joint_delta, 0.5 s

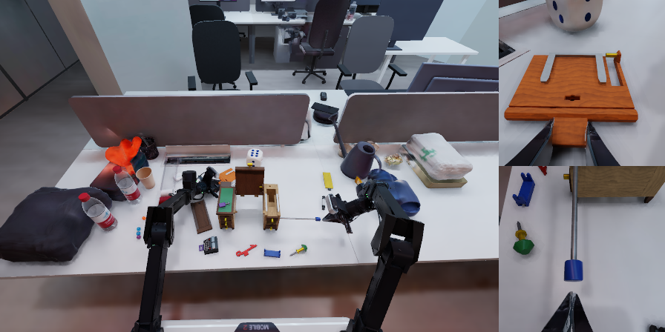R joints -17 121 97 -79 -44 -110, 385 -297 91, 4 71 -70, 100 -5 0, 0. L joints -2 151 114 4 43 26, 639 157 12, 57 -71 -41, -78 -62 0, 30. Camera -57 29 865, 69 -2 -72, -2 -100 1

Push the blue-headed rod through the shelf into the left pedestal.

L525369389448489493485
